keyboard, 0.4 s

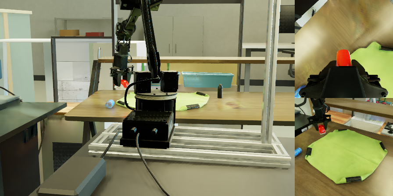R -90 193 1259, -9 99 11, 75 -1 66, 26. Camera 250, 0 19 98, 100 1 0

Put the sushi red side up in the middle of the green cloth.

> d55 r1 s18 x11
